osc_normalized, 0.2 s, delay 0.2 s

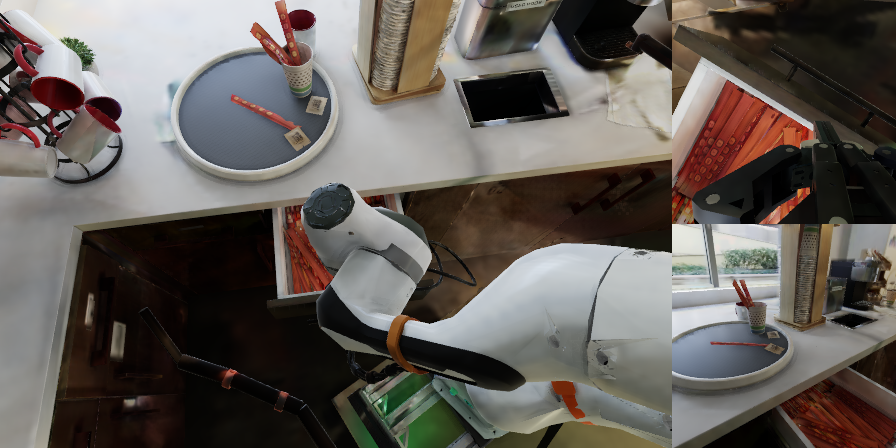R 256 128 70, -13 -11 -99, -7 99 -10, 0. Camera 115 271 817, 35 -22 -91, -55 -84 -1

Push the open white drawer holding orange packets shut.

[-0.012, 0.128, -0.123, -0.018, 0.002, 0.012, 1.00]
